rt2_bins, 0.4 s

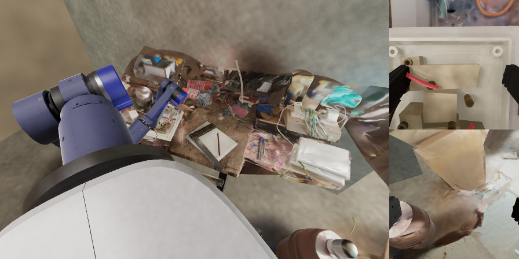R 582 -418 14, 81 2 -59, 3 -100 1, 82. L 162 729 41, -17 32 -93, 75 66 9, 72. Base. Head 60 49. Camera 6 70 723, 33 57 -75, 86 -50 0

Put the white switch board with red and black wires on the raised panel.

0 128 128 128 128 128 128 0 123 126 161 126 130 130 28 128 128 128 128 128
